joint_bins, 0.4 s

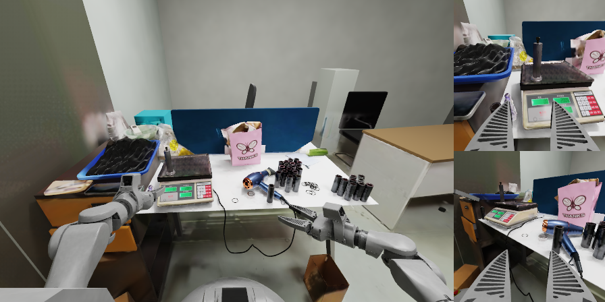R joints -91 -25 10 -78 13 6 57, 310 -222 88, 69 68 -26, 70 -71 0, 78. L joints 95 7 -14 -123 -5 48 -11, 375 334 168, 91 0 -41, 0 -100 0, 80. Base. Camera -240 27 658, 89 -1 -46, -1 -100 0

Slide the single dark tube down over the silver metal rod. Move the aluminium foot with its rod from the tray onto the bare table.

128 128 128 128 128 128 128 164 128 128 128 128 128 128 128 169 143 125 128
